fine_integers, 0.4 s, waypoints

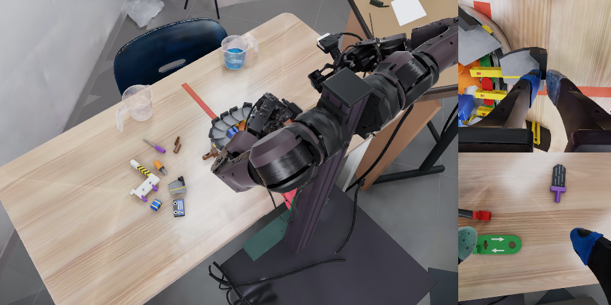R 259 -272 173, 50 -11 -86, -4 -99 10, 93. L 214 -52 67, 1 -19 -98, -100 -4 0, 6. Camera -261 462 1105, 43 -31 -85, -59 -81 0
25872,-27168,17264,29306,-252,7968,9254,21412,-5225,6736,21646,-20795,2089,630

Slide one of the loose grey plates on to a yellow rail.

25849,-27186,17247,29310,-270,7948,9235,21886,-5411,6821,21528,-20829,2116,0
